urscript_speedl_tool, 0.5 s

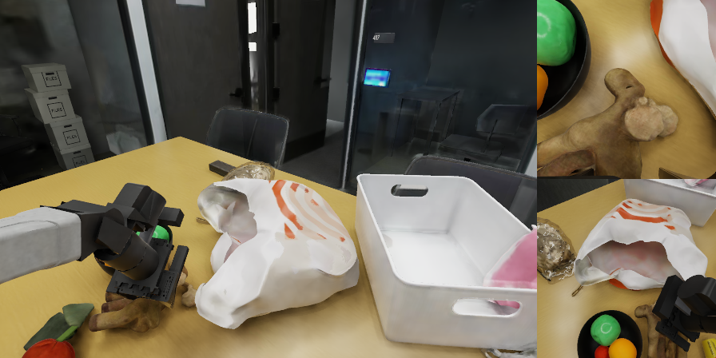R -226 457 387, 5 87 49, 98 4 -18, 68. Camera 510, -1 46 89, 100 2 0

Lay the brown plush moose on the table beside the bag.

speedl(in_tool([0.036, -0.001, -0.140, 0.00, 0.02, -0.02]), a=5)
rq_move(19)
